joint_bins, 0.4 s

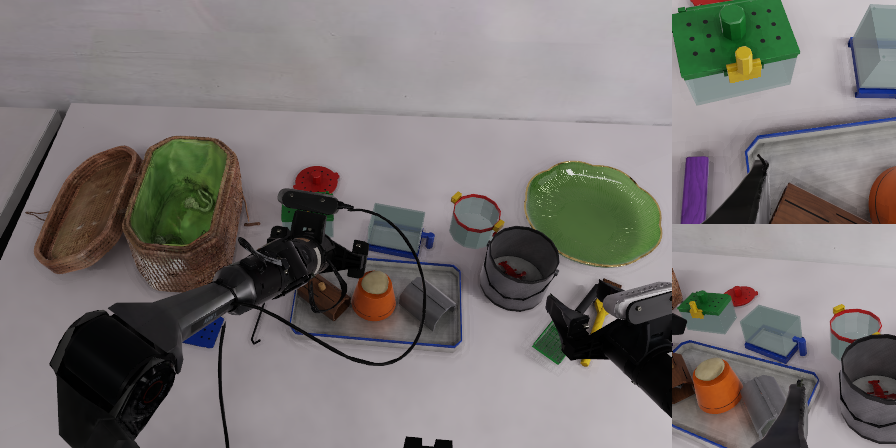R joints -17 36 -27 66 43 -68, 232 -223 259, 86 40 -33, 39 -92 -10, 71. L joints -30 91 -56 36 18 -52, 382 105 138, 67 -21 -71, -23 -97 8, 99. Camera -217 56 957, 62 4 -78, 6 -100 0

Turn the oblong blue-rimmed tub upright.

144 133 115 135 149 128 141 116 170 85 144 141 108 255
